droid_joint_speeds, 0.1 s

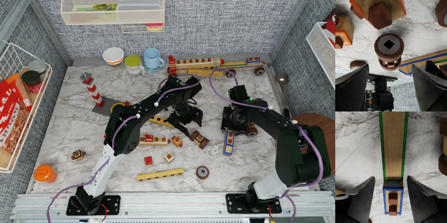R joints 9 91 56 -38 5 23, 294 -259 40, 29 -4 -96, -24 -97 -3, 54. L joints -46 138 126 -75 14 -91, 289 -92 72, -13 -22 -97, 71 -70 7, 69. Camera -117 3 859, 54 1 -84, -1 -100 -2

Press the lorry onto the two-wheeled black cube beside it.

[0.00, 0.03, -0.02, 0.03, 0.00, 0.00, 0.37, 0.00, 0.00, 0.00, 0.00, 0.00, 0.00, 0.18]
